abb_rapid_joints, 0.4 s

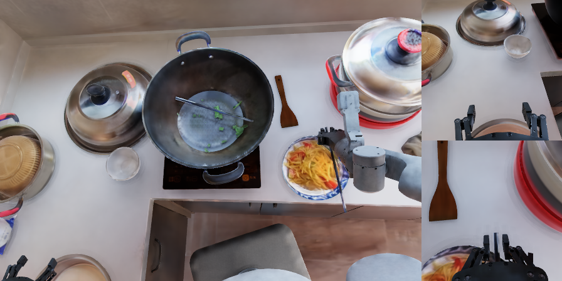R joints 23 96 -58 -130 110 4 -44, 366 -373 48, 62 -15 -77, -23 -97 0, 20. L joints 59 33 -79 -126 -41 42 -61, 259 425 208, 76 -31 -57, -37 -93 1, 70. Camera 146 -56 874, 36 1 -93, -31 -94 -13
T_ROB_R: MoveAbsJ [23.0,96.4,-58.3,-130.5,109.7,3.6,-44.5], vmax, fine, tool0;
T_ROB_R: g_MoveTo 19.6;
T_ROB_L: MoveAbsJ [59.4,33.4,-78.7,-125.9,-41.1,42.4,-60.8], vmax, fine, tool0;
T_ROB_L: g_MoveTo 70.4;

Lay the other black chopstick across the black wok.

T_ROB_R: MoveAbsJ [22.5,95.5,-58.9,-129.7,108.7,3.0,-44.3], vmax, fine, tool0;
T_ROB_R: g_MoveTo 20.0;
